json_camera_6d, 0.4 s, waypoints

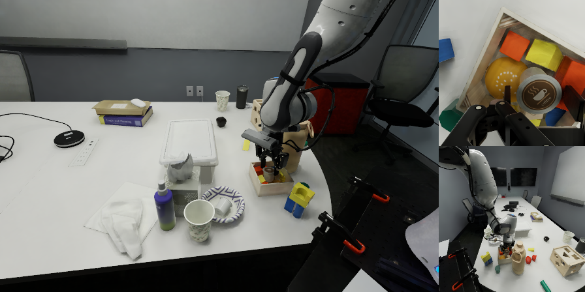R 196 93 832, 3 89 45, -60 -34 72, 63. Camera 605, 4 -82 -57
{"arm": {"position": [0.196, 0.093, 0.832], "rotation": [-0.800, 0.290, -0.526, -0.600, -0.345, 0.722], "gripper": 0.063}}

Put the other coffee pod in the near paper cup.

{"arm": {"position": [0.196, 0.091, 0.833], "rotation": [-0.800, 0.288, -0.527, -0.600, -0.340, 0.724], "gripper": 0.018}}
